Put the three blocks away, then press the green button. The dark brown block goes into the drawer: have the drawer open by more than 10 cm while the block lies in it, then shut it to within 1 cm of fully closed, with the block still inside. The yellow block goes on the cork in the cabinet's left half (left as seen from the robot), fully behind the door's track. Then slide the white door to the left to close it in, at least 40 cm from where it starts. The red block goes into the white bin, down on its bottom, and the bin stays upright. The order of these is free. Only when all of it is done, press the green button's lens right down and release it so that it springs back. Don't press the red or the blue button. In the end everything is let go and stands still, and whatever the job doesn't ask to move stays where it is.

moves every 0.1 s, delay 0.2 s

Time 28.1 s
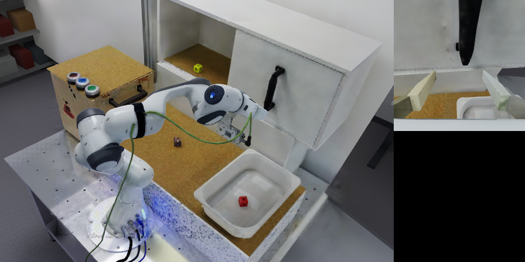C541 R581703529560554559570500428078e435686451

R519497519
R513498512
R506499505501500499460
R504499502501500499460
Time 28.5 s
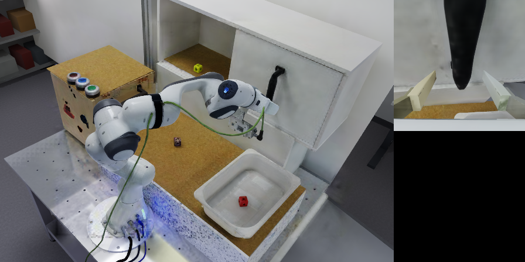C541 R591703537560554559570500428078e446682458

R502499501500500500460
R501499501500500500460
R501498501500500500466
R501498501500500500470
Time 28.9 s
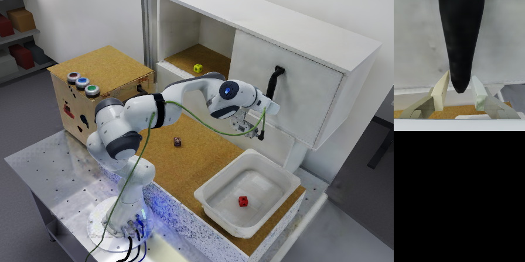C541 R593703538561553559570500428032e447682458

R501498501500500500470
R501498501500500500470
R501498501
R501498501
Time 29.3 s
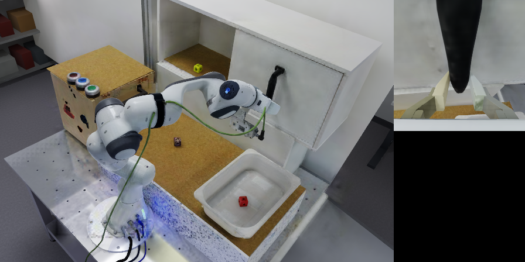C541 R593703538561553559570500428030e448682458

R501498501
R496498506
R491498510
R477498523
R466497532
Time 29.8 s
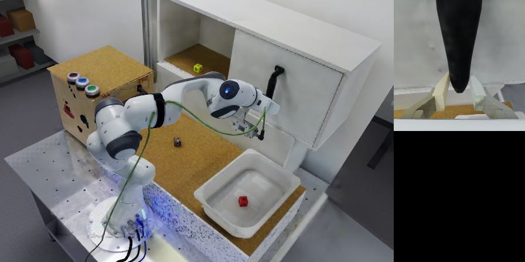C541 R592703538561553559570500428030e447682459

R455497543
R451497546
R449497548
R449497548
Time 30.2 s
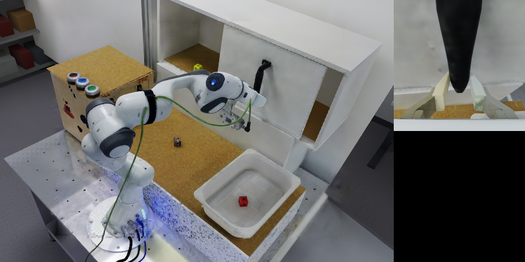C541 R578702551560554559570500428030e440682459

R450497547
R451497546
R451497546
R451497547
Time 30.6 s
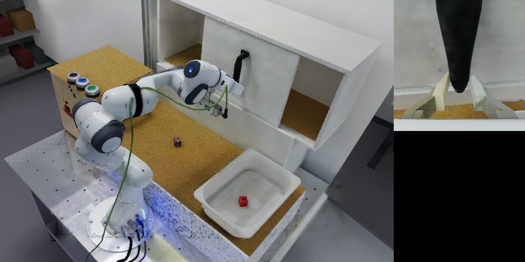C541 R557702569560554559570500428030e430682462

R452496546
R452496546
R453496545
R453496545
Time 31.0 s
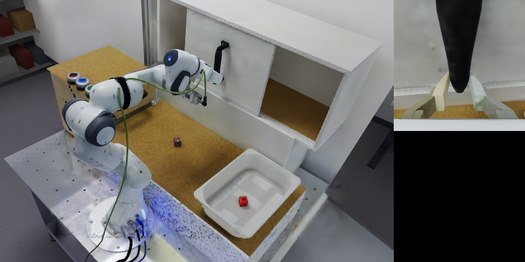C541 R534701590560554559570500428030e421683468

R459496540
R464497535
R478497523
R487497514
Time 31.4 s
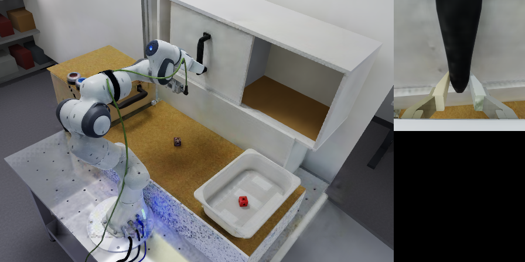C541 R518701605560554559570500428030e416683473

R498497505
R501497501
R503498500
R503498500
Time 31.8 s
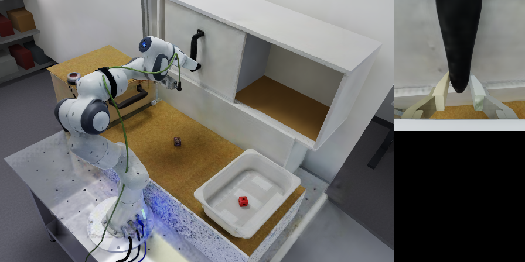C541 R512701610560554559570500428030e415683475

R503498500
R503498500
R503497500
R503498500
R502498500500500499538
R502497499500500499538
R497498494500500499531
R492502489500500500512
R477503476
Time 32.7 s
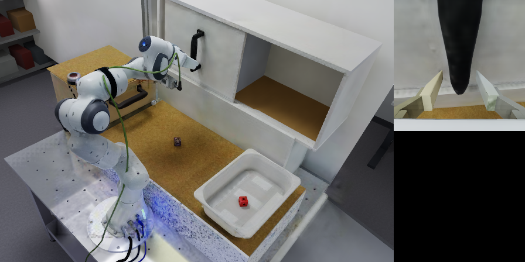C541 R512699610561553560570500429066e413685473

R466504467499500501500
R455514473493500506492
R452523486489500510492
R447532502484500515500
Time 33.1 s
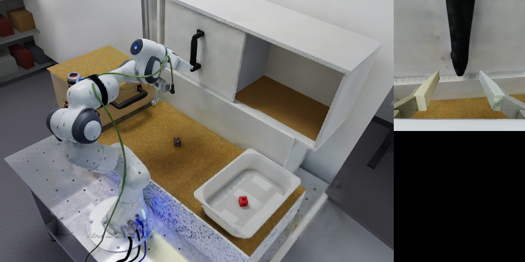C541 R502700602560555559570500429065e409688467

R443537506481499518500
R437540509479499520500
R440537509480499519500
R439538508480499519500
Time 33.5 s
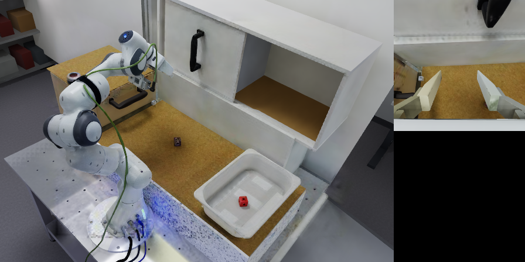C541 R478715601544579543571499430060e410689464

R438538508480498519500
R440538507481498519500
R443540508482499518500
R459543506486500513500
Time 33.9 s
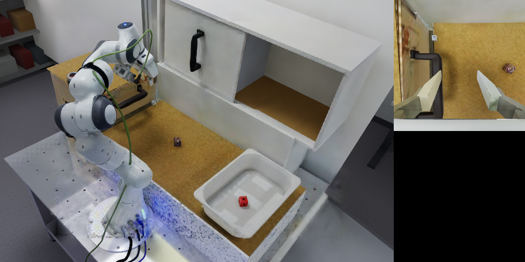C541 R452731605518597518574499433060e420682475

R473544504491500509500
R488543500496500504500
R494541499
R498530498
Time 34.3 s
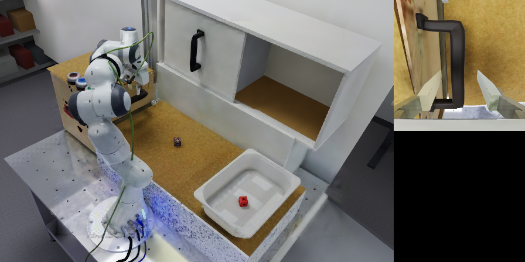C541 R436748607500600501575500433060e428678486

R500521499
R501509499
R501504499
R501501498
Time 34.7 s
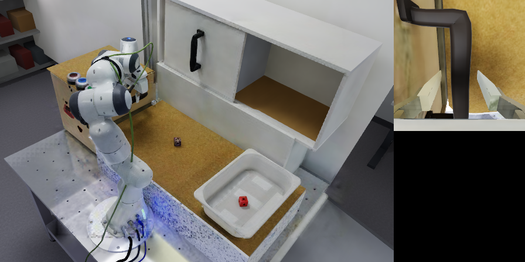C541 R435759607500600501575500433060e429678488

hold
R501501498
R501501498
hold
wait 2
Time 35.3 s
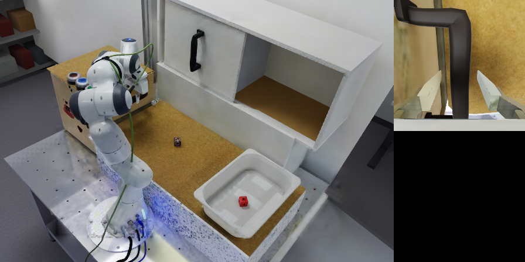C541 R435760607500600500575500433060e429678488

hold
hold
R500500500499500501460
R501500499499500501460
R504500496500500501460
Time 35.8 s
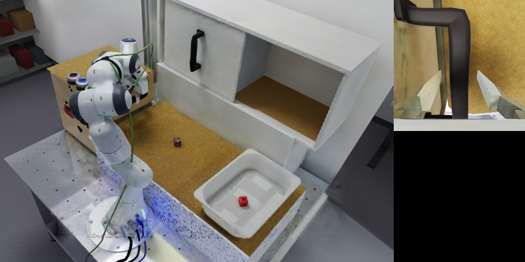C541 R436760606501600500574500433046e429678487

R508499493500499500471
R520499482500499500471
R530499473500499500471
R539499465
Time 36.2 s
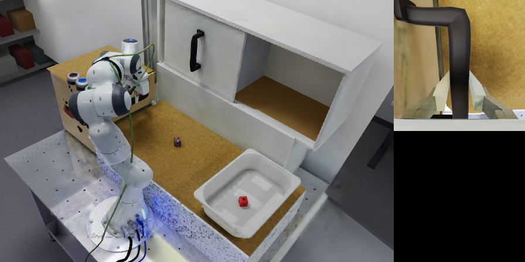C541 R438760604500600500574500433030e428678485

R541499463
R538499466
R535499468
R524499478
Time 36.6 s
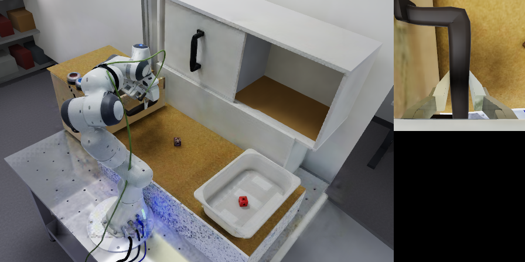C541 R454760589500600500574500433030e423680476

R516499486
R505499496
R502500499
hold
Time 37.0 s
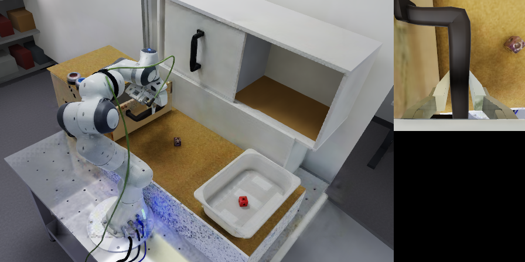C541 R461760583500600500574500433030e421682471

hold
R501499500500499500531
R501498500500499500531
R501492500500500500525
R500488499500501500506
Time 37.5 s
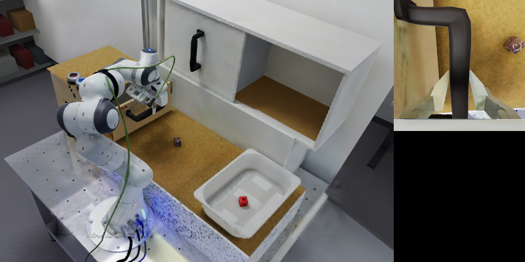C541 R461760583500600500575500434043e421682471

R501472499
R502461498500500500500
R509463497499496501520
R516475494499492501520
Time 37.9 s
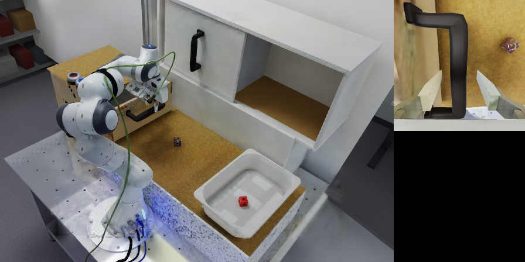C541 R462752583500600501575500434058e421682470

R530497491499486500511
R537507488500480500500
R542525482500474500500
R544538479500469501500
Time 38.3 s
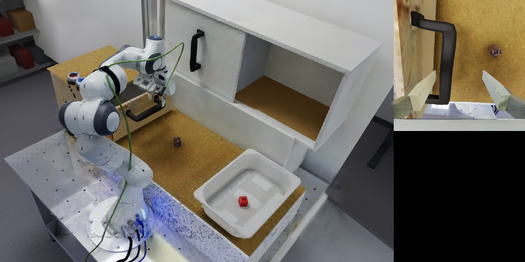C541 R473744579500600500587500451078e423681470

R539551477500468500500
R535555479500468500500
R525550482500473500500
R520544485500479500500
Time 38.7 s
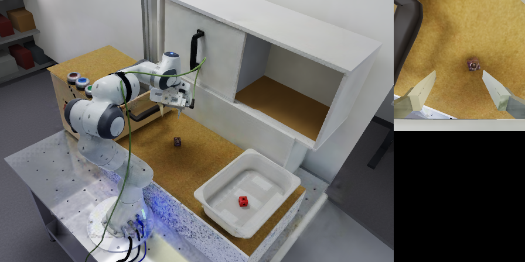C541 R488760571500600500600500490078e428680469

R513528491500486500500
R507518495501492500500
R502506499500497500500
R500503500
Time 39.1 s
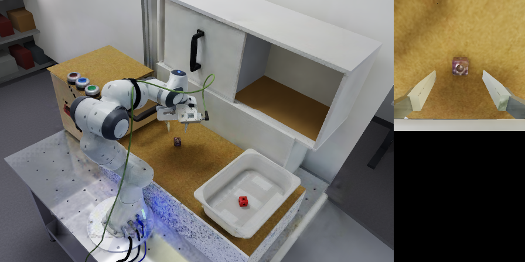C541 R495775565500600500598500518078e431680469

hold
hold
hold
hold
hold
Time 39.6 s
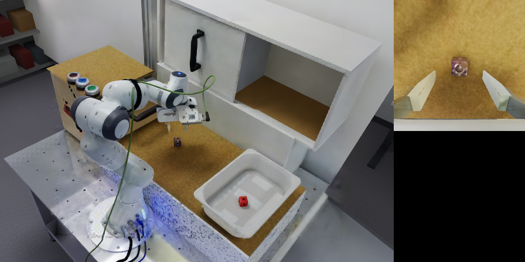C541 R495776565500600500598500520078e432680469

hold
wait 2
R500508500
R500515500
R501529500
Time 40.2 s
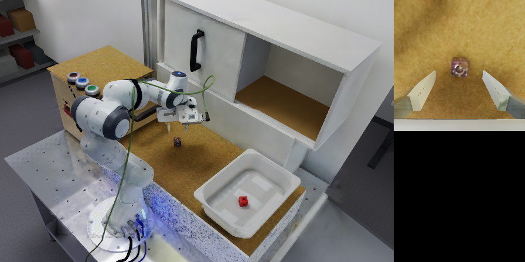C541 R495777565500600499598500520078e432679470

R501536500
R500530501
R500520501
R500506501501500500460
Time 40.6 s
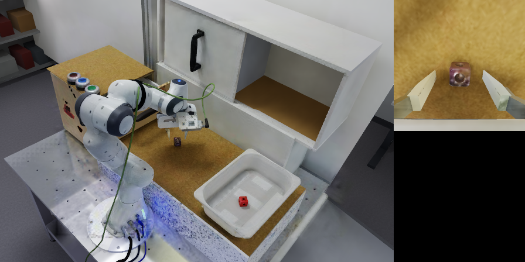C541 R495788565500600499598501520078e435678473

R500503499501500500460
R500501500501500500460
R500501500500500500460
R500500500500500500465
